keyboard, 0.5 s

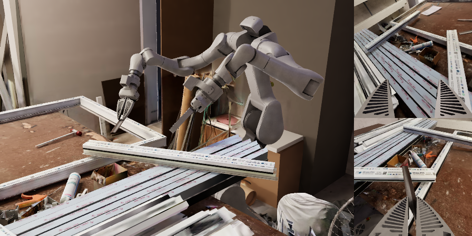R -283 668 1840, -22 71 -67, -94 1 33, 17. L -11 557 1414, -68 72 -13, 8 25 96, 119. Camera 887, 0 34 94, 100 0 0

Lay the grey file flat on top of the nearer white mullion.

R> d43 r13 s41 q7 x17
